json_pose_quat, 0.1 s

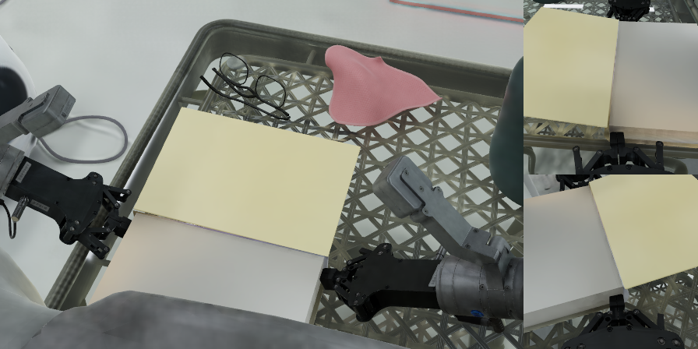R 411 -200 21, 19 85 -50, 97 -24 -3, 0. L 424 41 22, 5 -87 -50, -100 -8 3, 0. Camera -69 -242 714, 65 16 -74, 24 -97 0
{"right": {"position": [0.411, -0.200, 0.021], "rotation": [0.321, -0.686, -0.527, -0.385], "gripper": 0.000}, "left": {"position": [0.424, 0.041, 0.022], "rotation": [0.351, 0.641, -0.580, 0.359], "gripper": 0.000}}

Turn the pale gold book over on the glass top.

{"right": {"position": [0.408, -0.188, 0.024], "rotation": [0.330, -0.678, -0.530, -0.388]}, "left": {"position": [0.420, 0.030, 0.027], "rotation": [0.358, 0.632, -0.584, 0.363]}}
